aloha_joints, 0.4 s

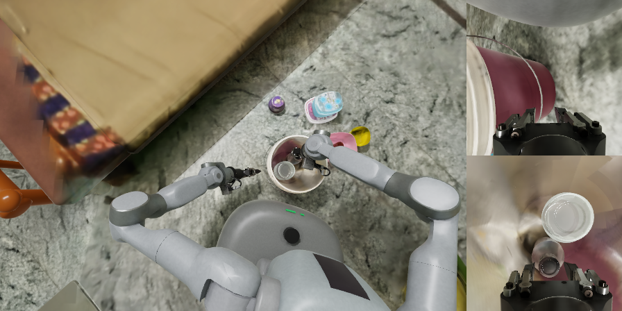R joints -162 -88 86 66 -17 19 -50, 442 48 148, 0 0 -100, -8 100 0, 47. L joints 53 -22 33 -93 58 -15 -5, 309 209 134, 34 -62 -71, -34 62 -70, 30. Camera 213 280 1305, 11 5 -99, 33 -94 -1
[0.933, -0.391, 0.571, -1.622, 1.019, -0.253, -0.087, 0.31, -2.835, -1.538, 1.493, 1.156, -0.302, 0.329, -0.873, 0.48]

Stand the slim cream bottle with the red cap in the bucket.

[0.933, -0.391, 0.571, -1.622, 1.019, -0.253, -0.087, 0.31, -2.660, -1.433, 1.582, 1.369, -0.144, 0.244, -1.027, 0.50]
